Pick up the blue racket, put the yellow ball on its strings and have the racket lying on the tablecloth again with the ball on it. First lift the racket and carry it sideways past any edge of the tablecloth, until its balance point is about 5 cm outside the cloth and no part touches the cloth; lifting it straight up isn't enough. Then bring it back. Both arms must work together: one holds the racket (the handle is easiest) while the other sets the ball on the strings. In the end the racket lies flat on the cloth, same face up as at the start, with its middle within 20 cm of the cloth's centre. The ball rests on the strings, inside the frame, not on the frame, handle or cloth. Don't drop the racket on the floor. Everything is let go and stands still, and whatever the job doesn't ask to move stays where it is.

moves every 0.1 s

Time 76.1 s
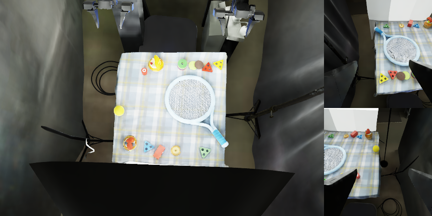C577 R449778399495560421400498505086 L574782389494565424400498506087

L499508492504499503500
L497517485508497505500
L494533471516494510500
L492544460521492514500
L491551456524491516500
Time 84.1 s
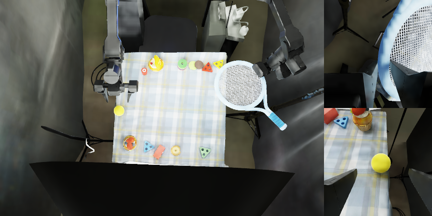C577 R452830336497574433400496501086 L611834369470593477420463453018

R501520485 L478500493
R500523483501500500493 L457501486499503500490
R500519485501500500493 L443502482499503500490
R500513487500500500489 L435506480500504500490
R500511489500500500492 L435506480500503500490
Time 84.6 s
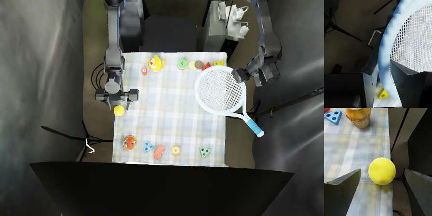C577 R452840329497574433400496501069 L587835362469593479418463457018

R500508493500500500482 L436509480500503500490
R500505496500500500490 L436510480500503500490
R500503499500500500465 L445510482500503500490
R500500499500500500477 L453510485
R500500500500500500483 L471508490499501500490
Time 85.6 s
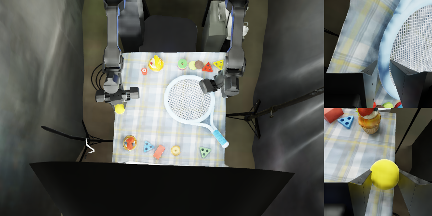C577 R457832329507574433401497487033 L557842353469593481415463462018

R555471511498480499490
R561480513498482499490
R563490514498485499490
R564495514499486500490
R564497514499487500490
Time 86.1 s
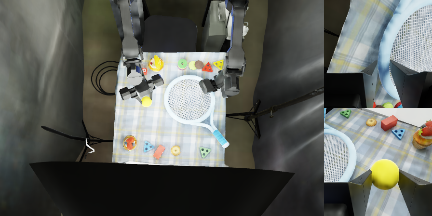C577 R488824336527572436409497459033 L557842353469593480415463462018

R563498514499487500490
R564500514499488499490
R564500513498488499490
R555502512499490500490
R546501509499492500490
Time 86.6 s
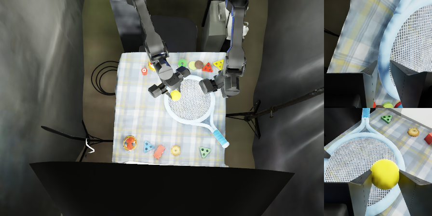C577 R518824343540570441419497441033 L557842353469593480415463462018

R530501506500495500490
R519501504500497500490
R508501501
R502501500
hold
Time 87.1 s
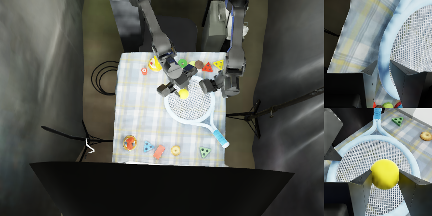C577 R524825344543570443422497438033 L557842353469593480415463462018

hold
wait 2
R500508500
R500515500
R500519500
R501518500
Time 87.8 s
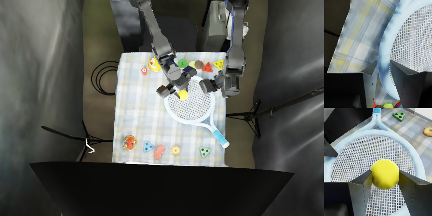C577 R524830344542570443422497438033 L557842353469593480415463462018

R501513500
R501509500
R500505500
R500503500
R500502500500500500528
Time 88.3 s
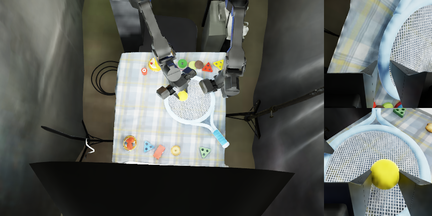C577 R524834344542570442422497438037 L557842353469593480415463462018

R500502500500500500528
R500501500500500500524
hold
R499499500500500500506
R499499501500500500506
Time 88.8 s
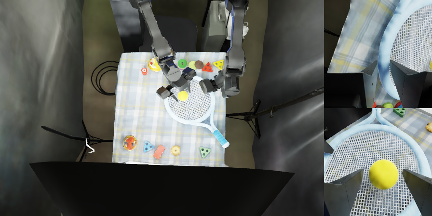C577 R524834344542570442422497438067 L557842353469593480415463462018

R498490504500500500507 L500504500
R495482508500500500505 L500508499
R488468515500500499505 L500510500
R483460521 L500509500
R484462521 L500507500
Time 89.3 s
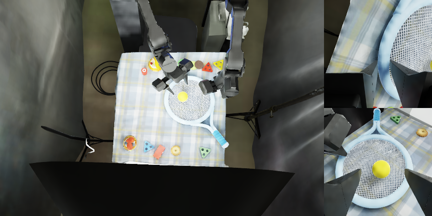C577 R519820350543569442421497439072 L557846353469593480415463462018

R486468518 L500504500
R491481513 L500503500
R494488508 L500503500
R497495504
hold
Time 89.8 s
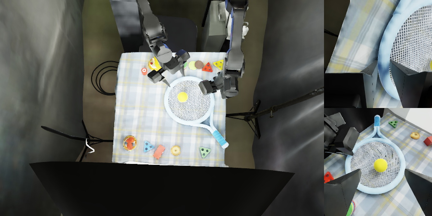C577 R515812355543569442421497438072 L557847353469593480415463462018

hold
hold
L500500501501500499514
L500501501501500500509
L500501500500500500508
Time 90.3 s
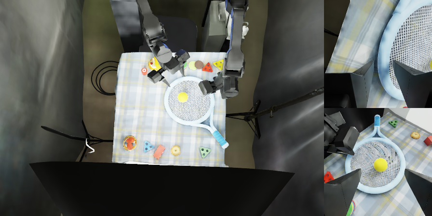C577 R515812355543569442421497438072 L557846353469593480415464462027

L500501500500500500495
L501500501500500500505
hold
hold
hold
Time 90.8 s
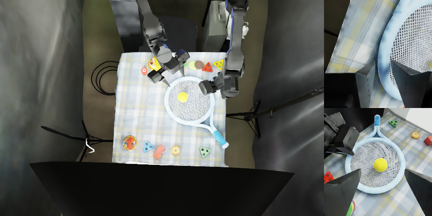C577 R515812355543569442421497438072 L557847353469593480415463462027

L499497500500500500512
L498495500500500500512
L503485502500500500517
L507478506500500500507
L511468508500500499518
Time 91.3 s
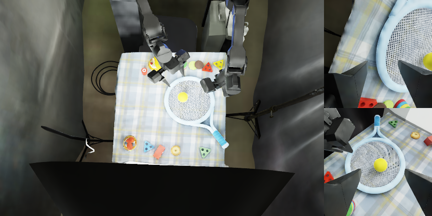C577 R515812355543569442421497438072 L558840354469593480415463461052

L512465509500500499510
L509471507500500500507
L507480505
L504491503
L502497501
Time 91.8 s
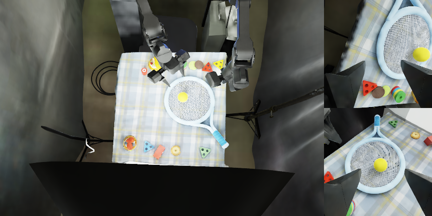C577 R515812355543569442421497438072 L562829356469593480415463461059

hold
hold
hold
hold
hold
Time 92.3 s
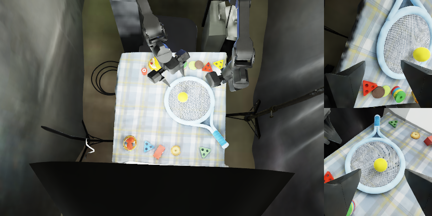C577 R515812355543569442421497438072 L562829356469593480415463461059

hold
hold
hold
hold
hold
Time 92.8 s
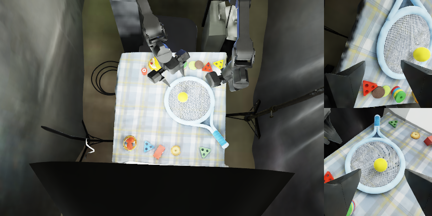C577 R515812355543569442421497438072 L562829356469593480415463461059

hold
hold
hold
hold
hold
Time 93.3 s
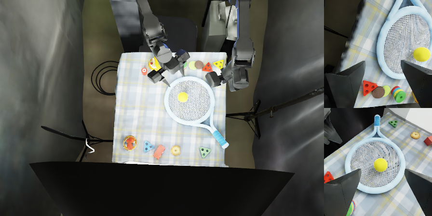C577 R515812355543569442421497438072 L562829356469593480415463461059

done
